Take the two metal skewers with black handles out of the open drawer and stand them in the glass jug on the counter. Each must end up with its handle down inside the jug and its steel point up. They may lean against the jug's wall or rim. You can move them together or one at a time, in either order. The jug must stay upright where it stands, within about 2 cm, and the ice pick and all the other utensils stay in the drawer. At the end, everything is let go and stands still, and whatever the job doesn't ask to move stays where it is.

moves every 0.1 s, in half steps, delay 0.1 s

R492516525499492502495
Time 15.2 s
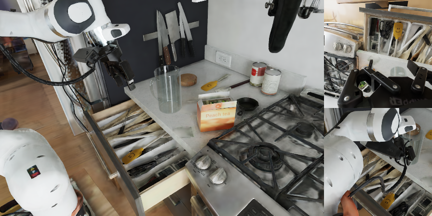C533 R463587421525597493439521576088e383515324

R483532547496484503495
R479542563496480503500
R474550577496476503494
R475552584495474504494
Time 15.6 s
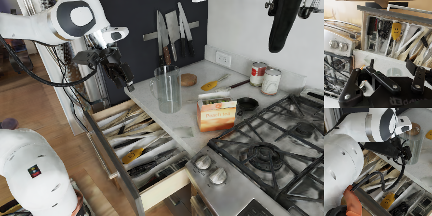C533 R460592427525597493434522572082e386513327

R475550588495472504495
R484534571495478504500
R486532571496476503494
R486534576496474503494
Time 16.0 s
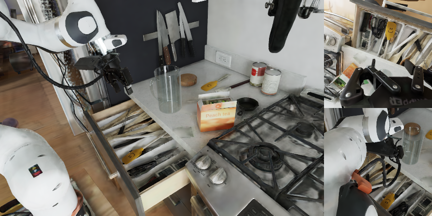C533 R456600436523597494426522563076e391510334

R481540585495472502500
R485532569496478503500
R483534572496478503495
R485536578496476503495
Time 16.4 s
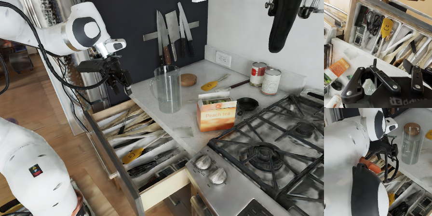C533 R453606445522597494419522555070e398508341

R481542587495472502500
R484532571496478503500
R484536575496478503494
R484538579496478503494
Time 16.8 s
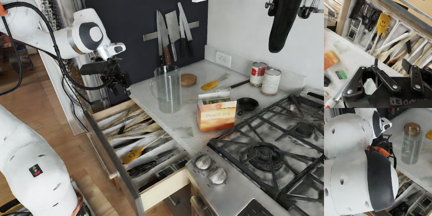C533 R450612454522597494414522545065e405507349

R480544588496474503495
R485534573498482504500
R484538575498484504495
R484540579498484504495
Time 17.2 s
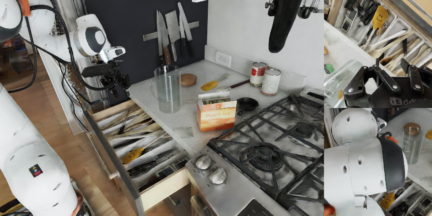C533 R447618463521597494409522534058e412508358

R480546588499484502495
R482538574501490503500
R479542577501492503500
R479544581501492503500
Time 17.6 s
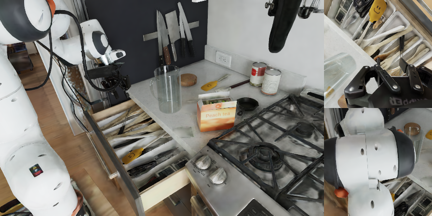C533 R444625471521598494406522527053e421511367

R475550588501492503500
R481538573
R480544575501496503500
R482546579
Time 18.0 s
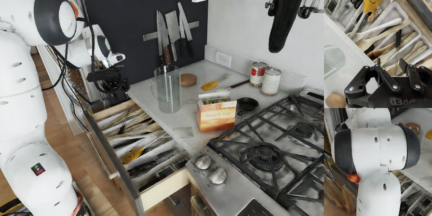C533 R441632480520598495405521522053e428515376

R481548582
R484540571500500500500
R489536562
R495530554
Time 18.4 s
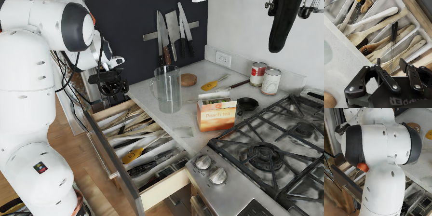C533 R437639489519598496404519520053e433521384

R498524548
R499520542
R500516536498504495500
R503512529498504495500
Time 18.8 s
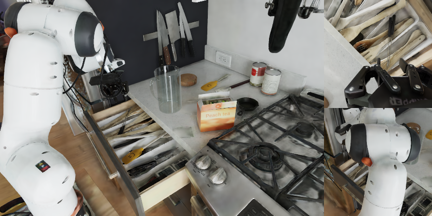C533 R435643495518598496404519520053e435525390

R503508524498504495500
R504506522498504495500
R504506522498504495500
R504506522498504495500
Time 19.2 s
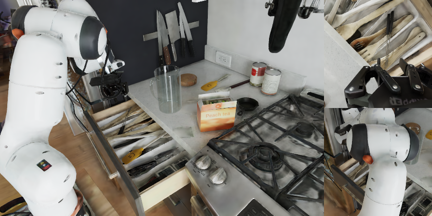C533 R434645497518598496404519520053e436528393

R507504517498504495500
R509500513
R511496510
R512494508498502495500
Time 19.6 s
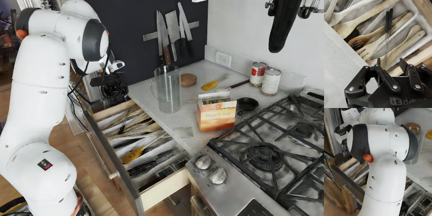C533 R434646499518598496404519521053e436529395

R511492505498502495500
R511492505498502495500
R507494504
R504498505
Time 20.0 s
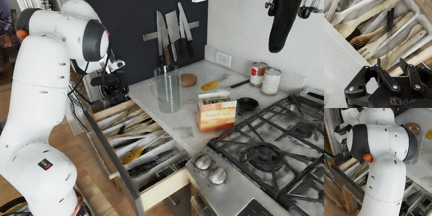C533 R435645499520598495404520521053e436529395

hold
hold
hold
hold
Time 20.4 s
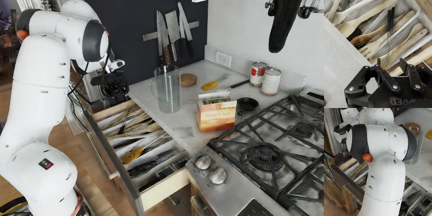C533 R435646500520598495405521521053e436530395

hold
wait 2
R501526503505500503487
R504554506509500505487
R506582510513498509475
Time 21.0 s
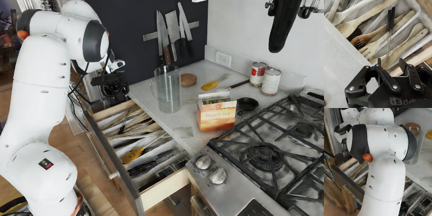C533 R436647500520598495405521522042e437531396

R506598510515498510485
R504590506513498509486
R503576504510498507494
R499558502508498506500
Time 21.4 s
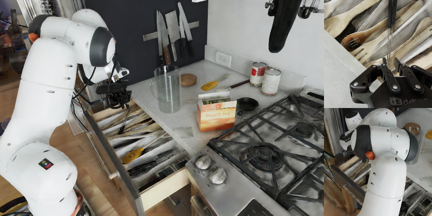C533 R438661502517599500404517522026e439535400

R498544504509500505500
R498536504507500504500
R496524503507500504500
R496520503505498503500
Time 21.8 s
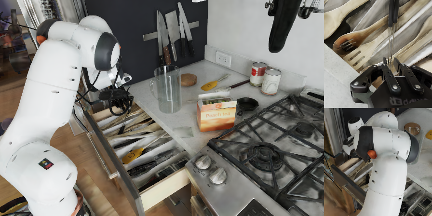C533 R438667502516599501404515522025e441539402

R495518504505498503500
R495520504506500501500
R497520505506500501500
R497522505505500503500
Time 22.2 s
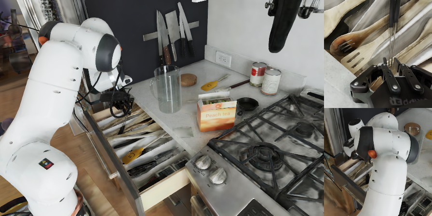C533 R439670502516599501404516522025e441540402

R496518507505498503500
R496512507507498504500
R497506510507500504500
R495502509505500503500
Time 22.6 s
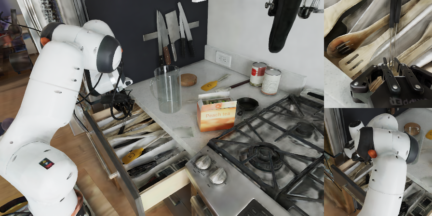C533 R439672501516599501404515522025e442541403

R496502507505500503500
R496500507505500503500
R497502505
hold
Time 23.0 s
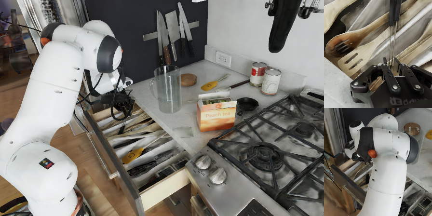C533 R439672503515599503404514522025e442541403

R496502498
R497500496
R498500495
R498500495
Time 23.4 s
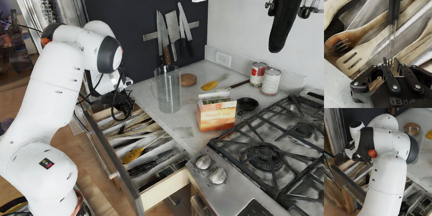C533 R438672503515599503404514522025e442541403

R498500495
R500498496
R500498496
R501496498
R501496498
R501496498
R501496498
R501496498
R501496498
R501496498
R501496498
hold
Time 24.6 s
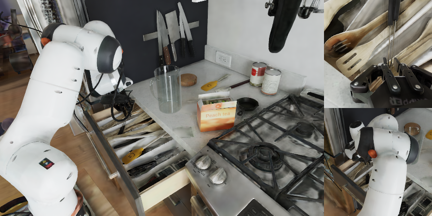C533 R438672503515599503403514522025e442541403

hold
hold
hold
hold
R500500500500500500475
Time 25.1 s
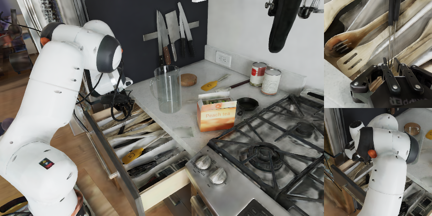C533 R438672502515599503404514522025e442541403

R500500500500500500475
R500500500500500500477
R500500500500500500487
hold
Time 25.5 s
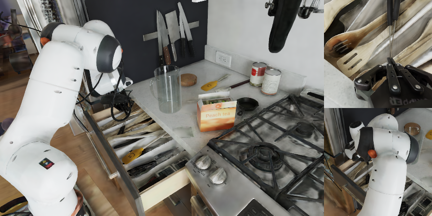C533 R438672502515599503404514522004e442541403

hold
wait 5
R490488497
R480474494
R470454494
